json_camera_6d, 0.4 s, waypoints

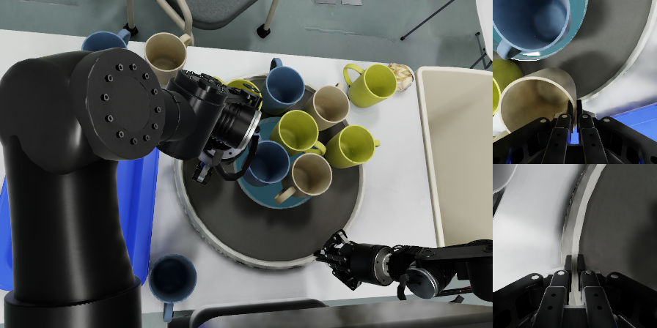R 166 203 879, -55 8 83, -34 -93 -14, 9. L -70 -14 749, -22 16 96, -41 88 -24, 7. Camera 874, 24 -21 -95
{"right": {"position": [0.166, 0.203, 0.879], "rotation": [-0.762, 0.357, -0.540, -0.338, -0.931, -0.138], "gripper": 0.009}, "left": {"position": [-0.070, -0.014, 0.749], "rotation": [0.886, 0.446, 0.125, -0.410, 0.881, -0.236], "gripper": 0.007}}

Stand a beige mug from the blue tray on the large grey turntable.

{"right": {"position": [0.165, 0.203, 0.879], "rotation": [-0.762, 0.358, -0.540, -0.339, -0.930, -0.138], "gripper": 0.008}, "left": {"position": [-0.078, -0.007, 0.785], "rotation": [0.885, 0.451, 0.115, -0.416, 0.878, -0.238], "gripper": 0.000}}
